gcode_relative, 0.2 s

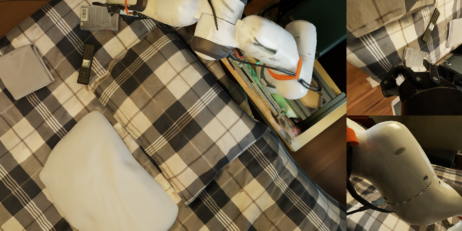R 346 -594 106, 43 -15 -89, 84 -29 45, 62. Camera 484 -16 1593, -5 -6 -100, -82 58 1

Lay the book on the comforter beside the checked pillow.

M2
